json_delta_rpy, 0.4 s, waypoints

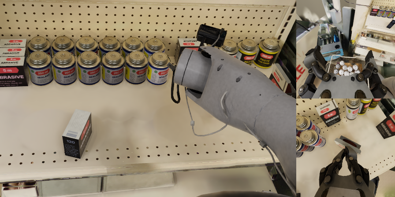R 392 -523 112, 23 -71 -66, -95 -32 1, 0. L 360 444 180, 88 -38 -27, -40 -92 0, 121. Camera 145 136 706, 38 -59 -72, -78 -62 9

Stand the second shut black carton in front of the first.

{"right": {"position": {"x": 0.0, "y": -44.9, "z": -2.4}, "rotation": {"roll": 0.4, "pitch": -0.5, "yaw": -0.4}}}
